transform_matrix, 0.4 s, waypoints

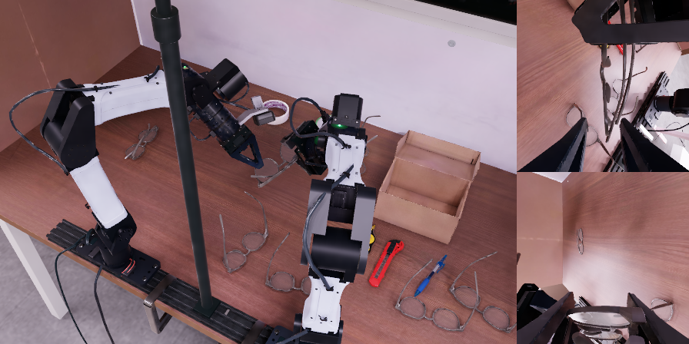R 329 -19 234, 25 77 -59, 6 -62 -78, 49. L 262 32 226, 8 -69 -72, -60 -61 52, 31. Camera -430 -374 1021, 60 35 -72, 50 -87 0
right matrix: 0.966 0.060 0.253 0.329 -0.162 -0.620 0.768 -0.019 0.203 -0.782 -0.589 0.234; gripper: 0.049
left matrix: 0.799 -0.596 0.078 0.262 -0.386 -0.609 -0.693 0.032 0.461 0.523 -0.717 0.226; gripper: 0.031

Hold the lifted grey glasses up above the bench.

right matrix: 0.964 0.062 0.259 0.330 -0.166 -0.621 0.766 -0.020 0.209 -0.782 -0.588 0.234; gripper: 0.038
left matrix: 0.810 -0.580 0.081 0.266 -0.381 -0.626 -0.680 0.021 0.445 0.520 -0.729 0.214; gripper: 0.026
